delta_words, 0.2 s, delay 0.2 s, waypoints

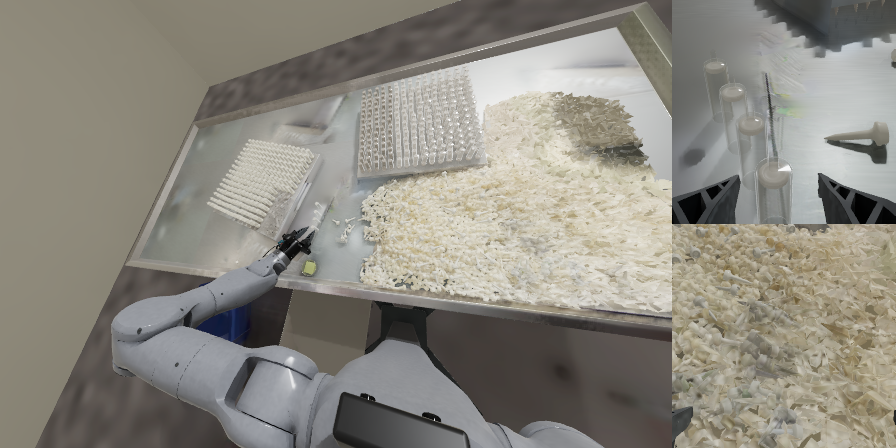R 492 519 6, -33 59 74, 92 1 40, 82. L -339 676 263, 47 43 77, 86 0 -52, 33. Camera 725, -30 88 36, 95 32 0

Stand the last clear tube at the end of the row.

L right 7 up 19 near 16 tipnear 2 cw 3 tipleft 12 open 1
